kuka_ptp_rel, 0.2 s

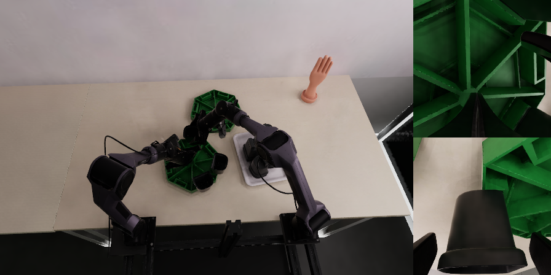R joints 35 141 -111 44 52 101, 388 99 75, -2 62 -78, -100 0 2, 89. L joints -31 96 -41 -37 19 -19, 273 108 48, 24 -39 -89, 34 -82 45, 0. Camera -178 41 1010, 50 0 -86, -1 -100 -1

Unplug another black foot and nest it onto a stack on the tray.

R: PTP_REL {A1 -0.01, A2 0.05, A3 -0.12, A4 -0.02, A5 0.09, A6 0.11}
R: GRIP(87.9)
L: PTP_REL {A1 -0.15, A2 1.29, A3 0.90, A4 -6.13, A5 -1.62, A6 6.28}
